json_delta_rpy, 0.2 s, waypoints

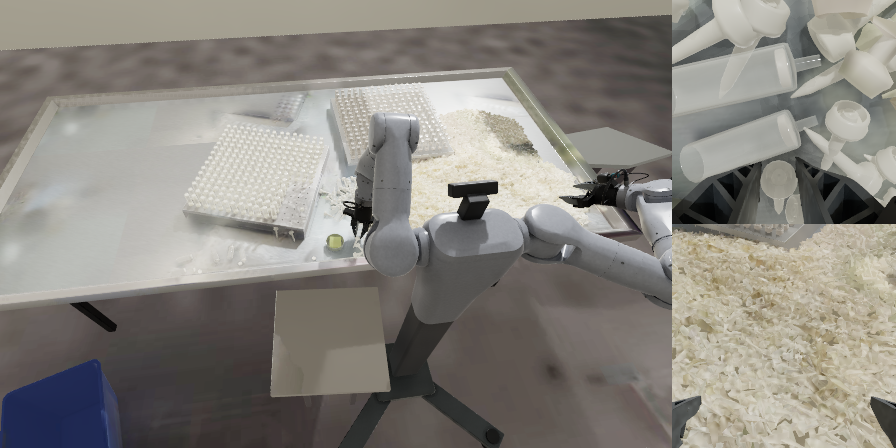R 255 -508 202, 71 38 -59, 48 -88 1, 82. L 288 204 15, -29 18 -94, -53 -85 0, 17. Camera -447 395 1103, 59 -9 -80, -13 -99 1

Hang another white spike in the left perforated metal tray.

{"left": {"position": {"x": 5.1, "y": 0.4, "z": 28.9}, "rotation": {"roll": -2.0, "pitch": -4.2, "yaw": 1.1}, "grip": 0.03}}
